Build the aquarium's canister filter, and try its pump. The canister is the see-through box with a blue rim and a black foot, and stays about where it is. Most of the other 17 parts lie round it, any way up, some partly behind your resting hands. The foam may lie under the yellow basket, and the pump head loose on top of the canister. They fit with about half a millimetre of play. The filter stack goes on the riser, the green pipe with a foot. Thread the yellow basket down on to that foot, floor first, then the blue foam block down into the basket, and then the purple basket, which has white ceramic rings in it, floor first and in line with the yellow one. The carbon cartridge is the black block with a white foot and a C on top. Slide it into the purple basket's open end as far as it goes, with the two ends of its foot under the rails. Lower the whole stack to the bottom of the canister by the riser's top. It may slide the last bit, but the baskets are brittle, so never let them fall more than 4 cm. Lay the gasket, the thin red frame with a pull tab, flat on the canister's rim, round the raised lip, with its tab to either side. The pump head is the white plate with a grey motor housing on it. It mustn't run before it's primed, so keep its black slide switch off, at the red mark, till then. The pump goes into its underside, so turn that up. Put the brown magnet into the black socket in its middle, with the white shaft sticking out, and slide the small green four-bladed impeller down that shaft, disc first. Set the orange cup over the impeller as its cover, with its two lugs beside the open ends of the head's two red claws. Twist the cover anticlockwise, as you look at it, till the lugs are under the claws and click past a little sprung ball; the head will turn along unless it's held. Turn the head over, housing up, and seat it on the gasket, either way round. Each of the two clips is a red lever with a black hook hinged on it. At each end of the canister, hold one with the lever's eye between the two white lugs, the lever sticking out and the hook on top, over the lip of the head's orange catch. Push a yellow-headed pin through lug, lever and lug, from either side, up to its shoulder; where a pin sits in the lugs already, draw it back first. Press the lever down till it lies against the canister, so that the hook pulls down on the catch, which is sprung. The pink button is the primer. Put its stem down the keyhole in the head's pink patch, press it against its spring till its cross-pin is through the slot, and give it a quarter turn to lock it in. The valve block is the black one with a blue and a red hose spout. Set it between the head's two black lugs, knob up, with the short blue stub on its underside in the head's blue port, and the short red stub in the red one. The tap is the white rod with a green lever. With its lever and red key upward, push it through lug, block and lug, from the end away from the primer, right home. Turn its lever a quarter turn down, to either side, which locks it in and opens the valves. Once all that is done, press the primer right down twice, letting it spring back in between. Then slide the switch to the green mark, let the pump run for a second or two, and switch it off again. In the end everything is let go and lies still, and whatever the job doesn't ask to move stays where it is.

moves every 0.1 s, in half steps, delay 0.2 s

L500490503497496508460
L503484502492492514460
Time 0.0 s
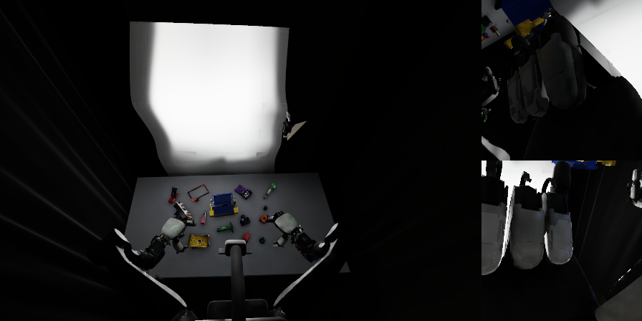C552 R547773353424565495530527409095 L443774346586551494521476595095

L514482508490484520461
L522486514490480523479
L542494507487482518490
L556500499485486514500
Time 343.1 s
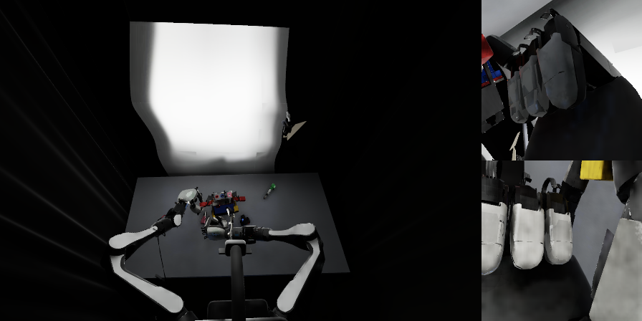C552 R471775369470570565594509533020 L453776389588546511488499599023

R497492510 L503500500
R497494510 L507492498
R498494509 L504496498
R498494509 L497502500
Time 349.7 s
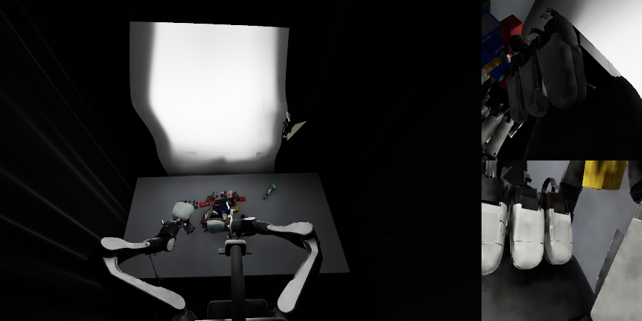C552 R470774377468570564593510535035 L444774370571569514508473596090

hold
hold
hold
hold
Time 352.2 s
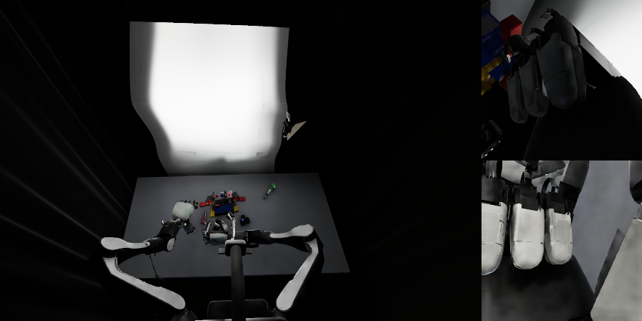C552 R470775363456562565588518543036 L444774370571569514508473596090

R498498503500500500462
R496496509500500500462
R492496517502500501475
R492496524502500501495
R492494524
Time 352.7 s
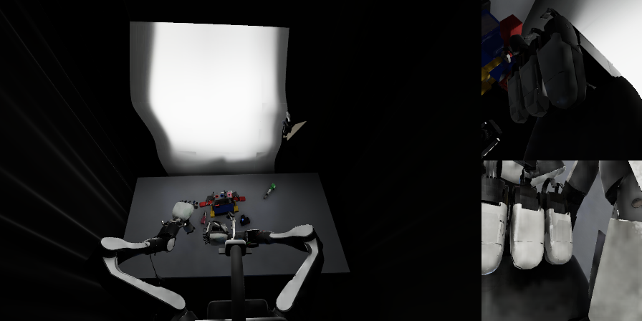C552 R470776364456562565588518543003 L444774370571569514508473596090

R491490526
R489486524
R491486521
R491486518
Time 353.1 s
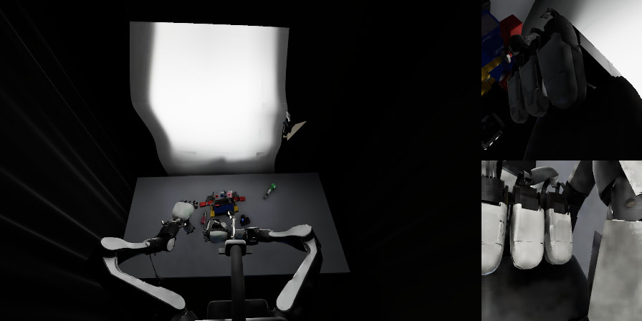C552 R470777367456563565589517543000 L444774370571569514508473596090

R490486520
R491488518
R492486514
R494486511
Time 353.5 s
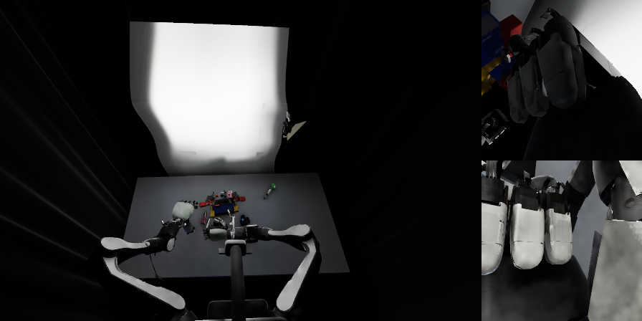C552 R469777369456563564588518544000 L444774370571569514508473596090

R494486511
R494486511
R496488512
R497490510
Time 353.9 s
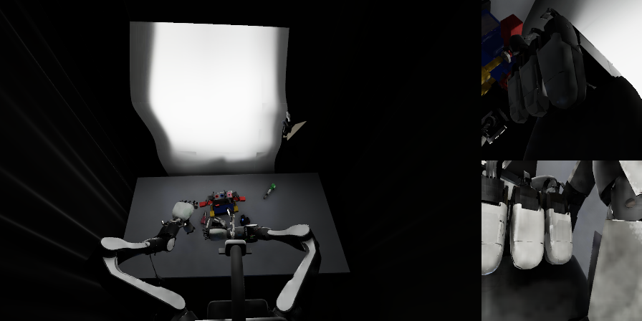C552 R469776369455562564588518544000 L444774370571569514508473596090

R498492506
hold
hold
hold
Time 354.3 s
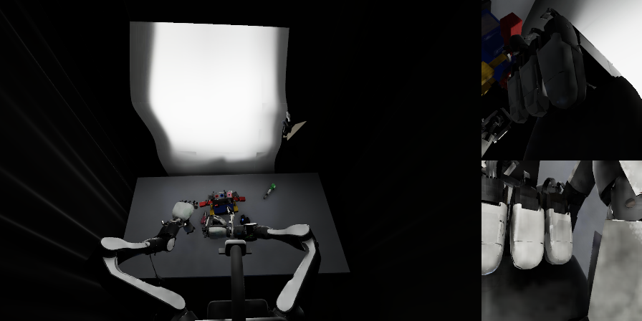C552 R468775371456562565588518543000 L444774370571569514508473596090

R505500484498502499500 L504496515500496493460
R507498470498504499500 L508494529501492488460
R504470468489510504500 L515492549502488481460
R504446475481516508500 L520490560503486477460
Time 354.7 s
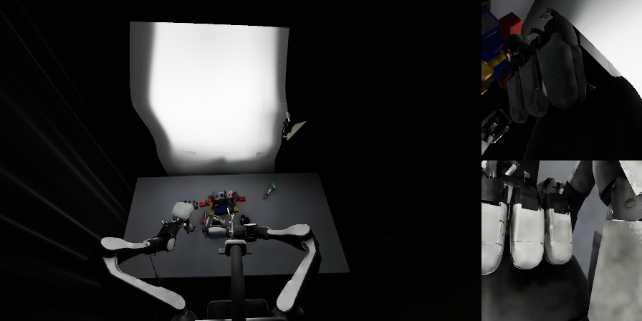C552 R468774370456561566589518542000 L445773371572567515506473596074

R504458485488512506500 L517496540502490484460
R504446495487514508500 L520496540502490481461
R508442496478518509500 L524492551503488477475
R515440504474522511500 L528490566503486472490
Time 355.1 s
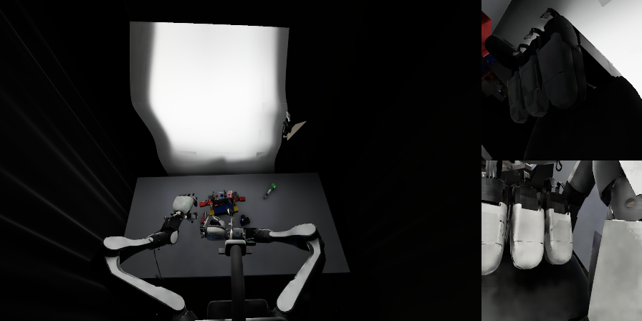C552 R469766367461566564592526530000 L447771381579557523493471595012

R521444509474522511500 L526488568503484472500
R534468521473524509500 L520496540502490484500
R541478531474524511500 L515502514500496493500
R549488542474526511500 L507504500
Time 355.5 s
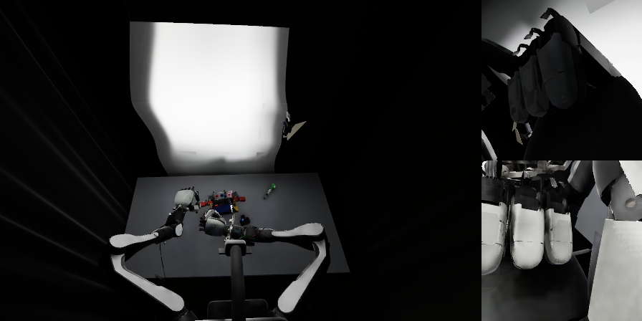C552 R472757368465575556593537510000 L451769393584543532479470593000

R552494547476528512500 L504502501
R554496548476528512500 L504500501
R552498547474526511500 L504502501
R553494550476526512500
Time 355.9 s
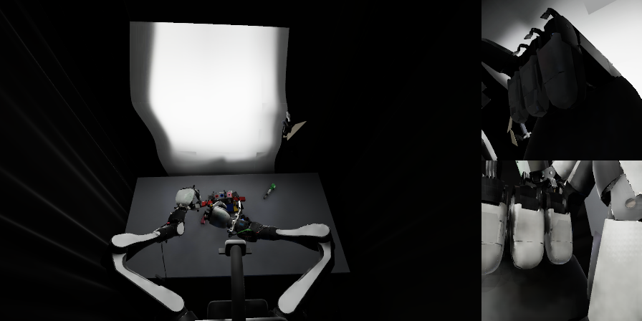C552 R479756375468581549590542489000 L451769393584542533479470593000

R554494551476528512500
R555496549474528511500
R554496548474526511500
R553496550477526510500
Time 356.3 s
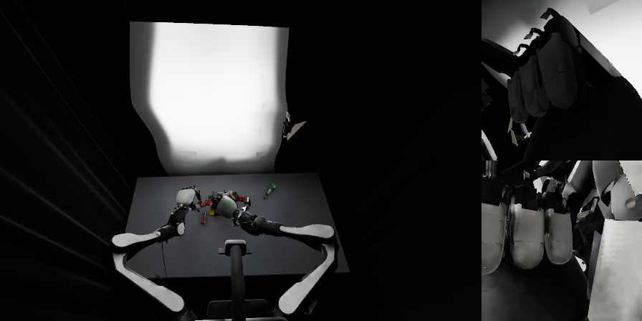C552 R488756383468587539582545465000 L452769392585542532479471593000

R554496551477528510500
R554496548474528511500
R554496548474528511500
R549498547474526511500
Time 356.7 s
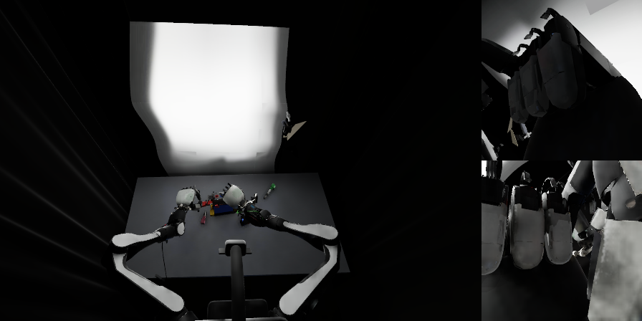C552 R498756392468590529571543444000 L452769393585542532479471593000

R546500545474526511500
R538508539476526512500
R532516534475526513500
R521534521476524512500
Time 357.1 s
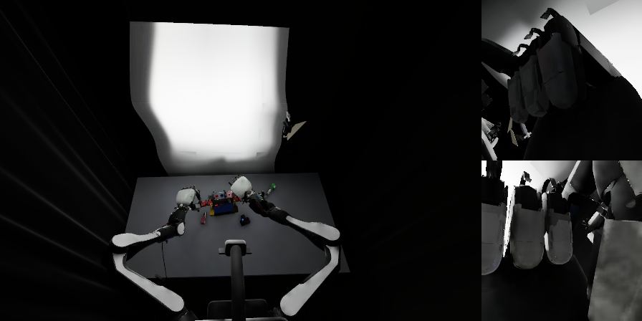C552 R508756401464592517553535423000 L452769393585542532479471593000

R510540510478520509500
R503540502482514507500
R501540498485510506500
R504540498488510503500
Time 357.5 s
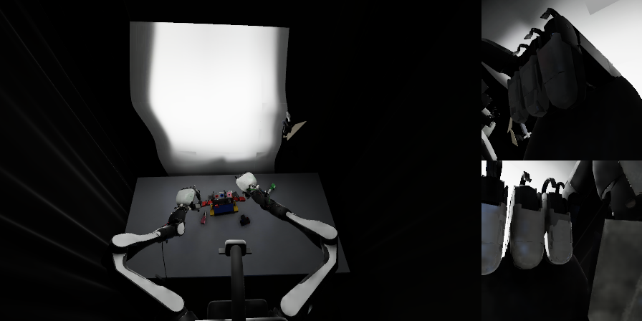C552 R511760404460591511540528413000 L452769393585542532479471593000

R505536496490510500500
R502530497492508501500
R501528496492506501500
R504528495492506501500
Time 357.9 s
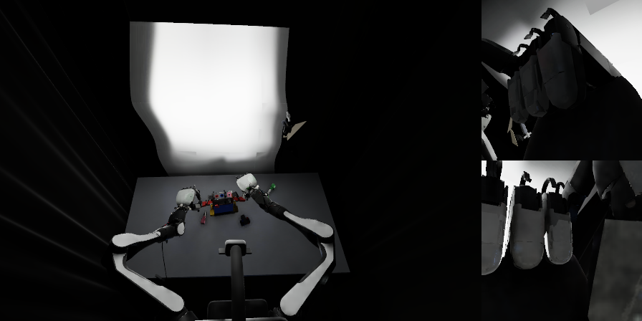C552 R511765405457590506533522408000 L452769393585542532479471593000

R505528496493506500500
R505526496493506500500
R505520496
R504514495
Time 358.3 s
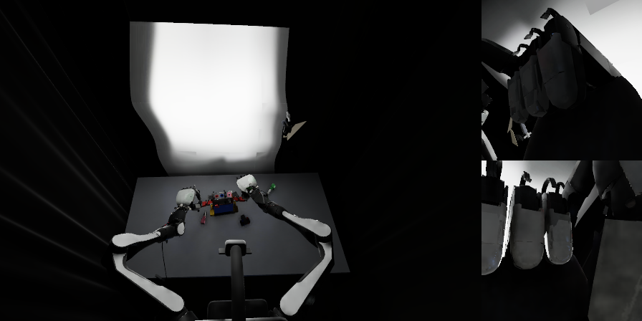C552 R511768404456590504529519406000 L452769393585542532479471593000

R505512496
R505512496
R505512496
R505512496
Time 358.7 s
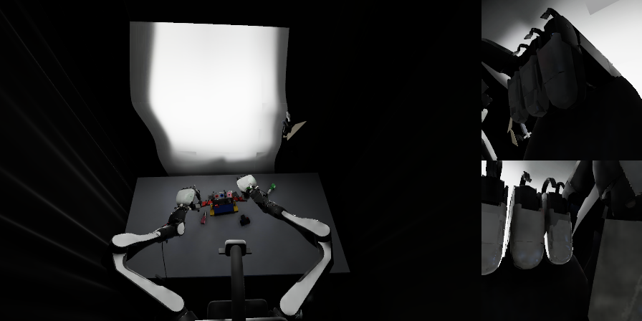C552 R510768404456590504529518406000 L452769393585542532479471593000

R505510496
R501504498
hold
hold
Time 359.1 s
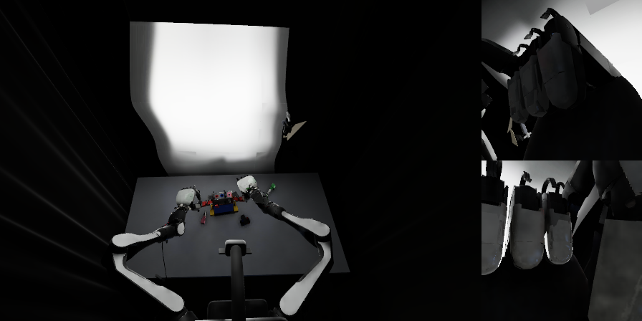C552 R511770404456590503529517406000 L452769393585542532479471593000

hold
R500508500500500503500 L498510499
R500516503501500506500 L497520498
R506530502500498507500 L495532496
R508538503498498509500 L498538496499500502500
R506544502498498506500 L504540498
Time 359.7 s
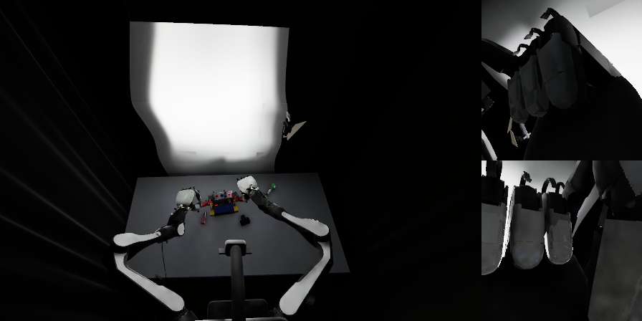C552 R510771404452588503528518406000 L451771392585542533479471593000

R500542503500500507500 L510538500
R491540498500500510500 L516538502
R485540496499498512500 L519538502
R482538494496498512500 L524536501
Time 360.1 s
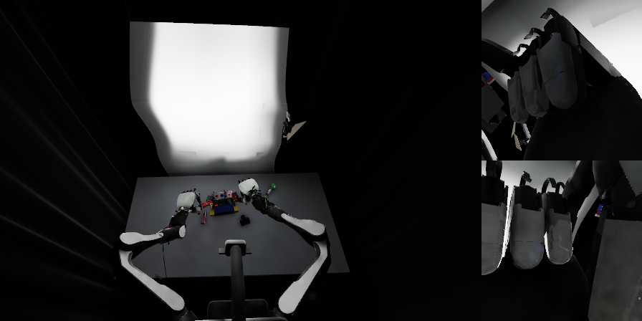C552 R510778405445584502527519406000 L451778392584542533478471593000

R478536493496498512500 L529534502
R475530493498500513500 L532528501
R475524493499500512500 L530520503
R478518493498498509500 L528514503
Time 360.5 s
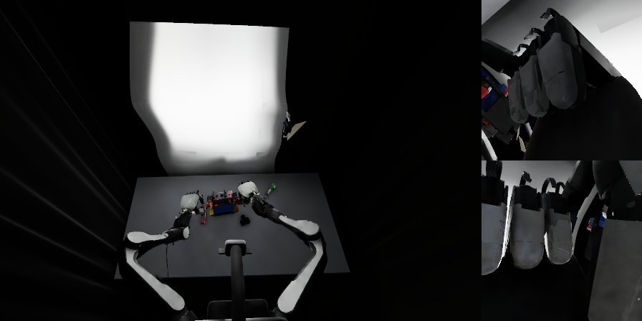C552 R507784404437578500525520405000 L455784393584542533479471593000

R485512496498498506500 L518508503
R490508497499500504500 L514504501
R488506499499500504500 L513502502
R485504496500500507500 L516502502
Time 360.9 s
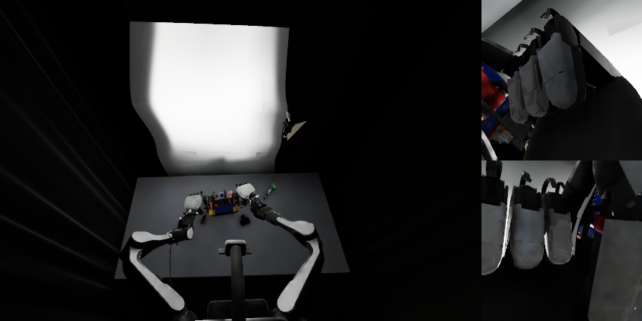C552 R503786403432574499524520405000 L459787394585543532479471593000

R485506496500500507500 L518504503
R484506495498500506500 L518504503
R485504496 L510502503
R488502496 L507500500
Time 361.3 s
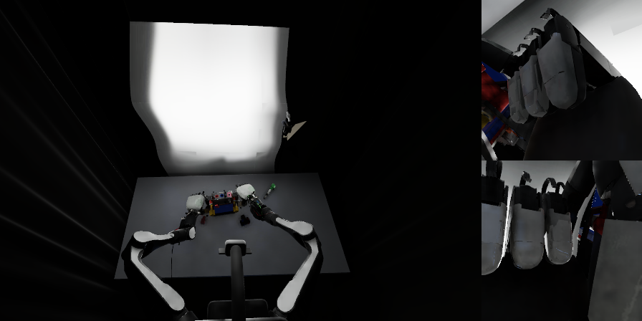C552 R502787403430571499522521405000 L461787394584543532479471593000

R488502493 L507498500
R489500494 L507498500
R488500493 L507498500
R489500494 L506498499
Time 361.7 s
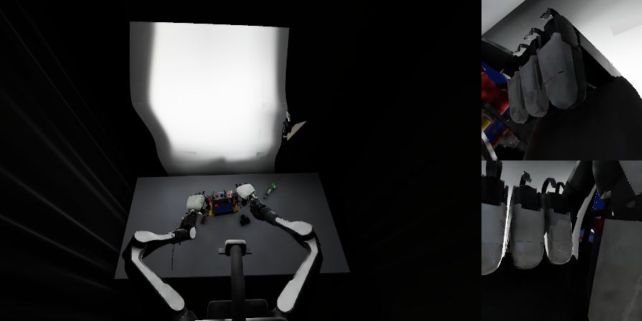C552 R502787404429571500522521405000 L462787394584543533478471593000

R491500496 L506498499
R491500496 L504500501
R491500496
R491500496 L504500501
R494502495 L506498499
R494502495 L504500498
R494502495
R494500498
R495500496
R495500496
R495502496
R495502496
R497500498
R497500498
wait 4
R510498503 L492500497
R524496505 L486500492498502499500
R531492509 L477496490
R539490512 L472494491
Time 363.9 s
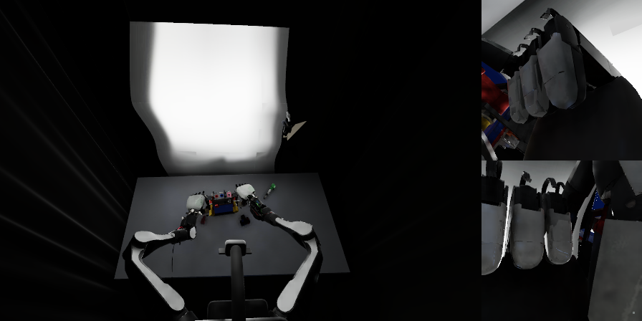C552 R502787403429570499522521405000 L461787395584543533478471593000

R544486518505504496500 L469494494
R547486521505506496500 L467494497
R552486524505506494500 L463496499
R555486527505506494500 L461496498
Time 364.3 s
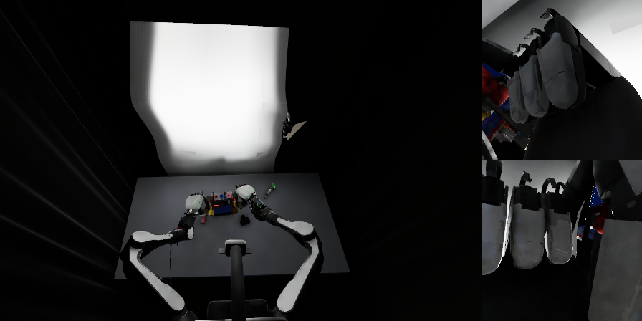C552 R501787401427569495524519405000 L461786393586541531480472594000

R558486529508506493500 L462496497499496504500
R560486530508508493500 L467496497
R557488531508508493500 L473498499
R554490531506508492500 L476502502
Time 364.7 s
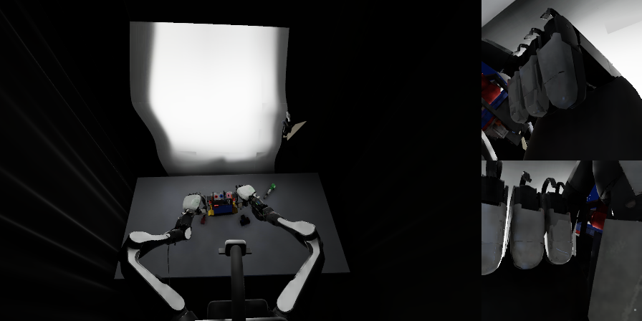C552 R502786400427568493525518405000 L457784393586541531480472594000

R551492531506508492500 L477502500
R550492530508508493500 L480504500
R550492530508508493500 L480504500
R550492530508508493500 L480502500
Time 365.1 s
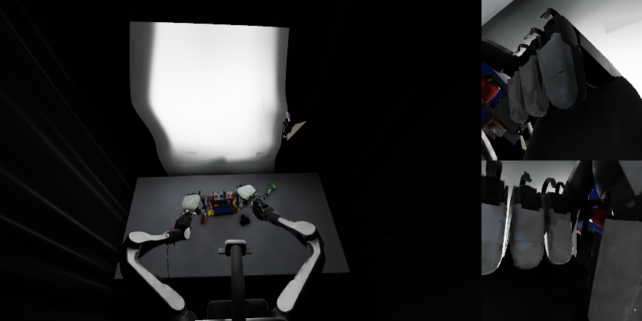C552 R502785400427568493525518405000 L457784393586541531479472594000

R542494524505506494500 L484500501
R526496515504504495500 L489500502
R511500506 L494502501
hold
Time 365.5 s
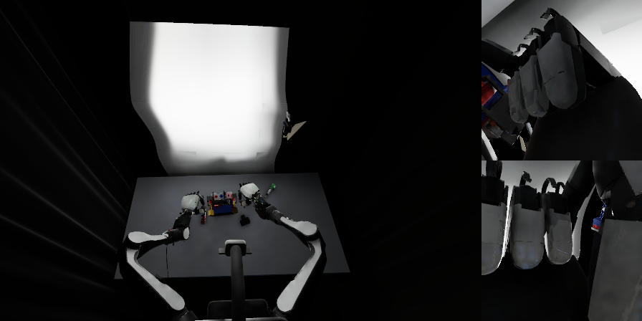C552 R507784403428570497523520405000 L455784393585542532479471593000

hold
hold
L497484500500500500540
L492466501500500500540
L473476499493498512539
